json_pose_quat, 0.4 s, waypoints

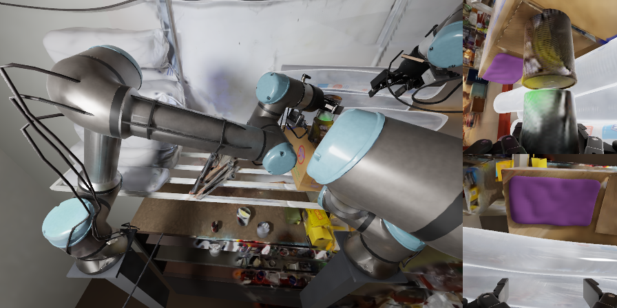R 374 -526 982, 48 -1 -88, 1 100 -1, 87. L 333 -333 964, 47 -81 -36, 87 50 1, 62. Camera -254 2 1236, 76 2 -65, 2 -100 -1
{"right": {"position": [0.374, -0.526, 0.982], "rotation": [0.249, 0.002, 0.969, -0.004], "gripper": 0.087}, "left": {"position": [0.333, -0.333, 0.964], "rotation": [0.490, 0.415, 0.713, -0.281], "gripper": 0.062}}

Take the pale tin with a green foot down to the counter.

{"left": {"position": [0.286, -0.246, 0.973], "rotation": [0.535, 0.349, 0.726, -0.254], "gripper": 0.021}}
